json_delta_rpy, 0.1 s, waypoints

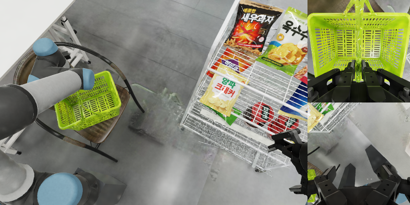R 329 -253 1160, -4 2 -100, -68 -73 2, 85. L 378 549 772, -1 -5 -100, 77 -64 2, 11. Camera 151 -5 1656, 34 18 -92, 47 -88 0

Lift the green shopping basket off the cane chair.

{"right": {"position": {"x": -0.1, "y": 0.0, "z": -0.1}}, "left": {"position": {"x": 11.3, "y": -73.1, "z": 48.2}, "rotation": {"roll": 1.6, "pitch": -0.7, "yaw": -10.8}, "grip": 0.00}}
